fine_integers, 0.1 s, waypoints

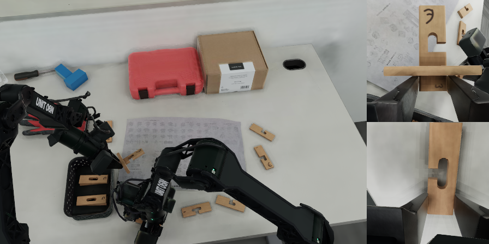R 145 30 12, 3 8 -100, 93 -38 0, 28. L 296 131 123, -20 -66 -72, -79 -33 52, 28. Camera -136 -28 949, 56 -5 -83, -9 -100 0
14467,2976,1218,-25649,-17285,-1070,2802,29565,13092,12256,20899,-11507,2068,2845

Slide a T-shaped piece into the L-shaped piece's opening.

14488,2900,1169,-25751,-17195,-991,0,29599,13153,12244,20733,-11614,2047,0
